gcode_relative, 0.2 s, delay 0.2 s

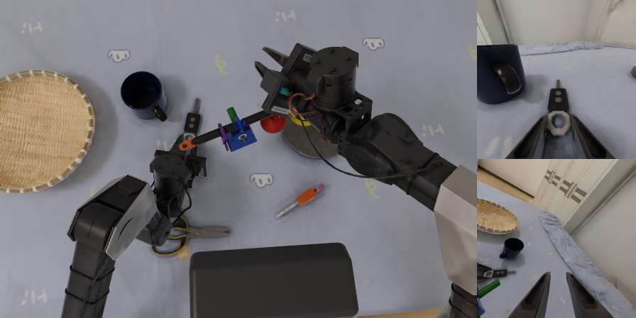R 494 -37 321, 76 46 -45, 64 -49 59, 23. L 457 123 10, 84 -20 -50, -24 -97 -1, 28. Camera 168 32 1002, 23 -2 -97, -8 -100 0

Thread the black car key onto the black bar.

T1 G91 G1 X0.0 Y0.0 Z0.0 A0.0 B0.0 C0.0 S23.0
T2 G91 G1 X-3.9 Y0.5 Z20.0 A-0.1 B-0.2 C0.0 S0.0
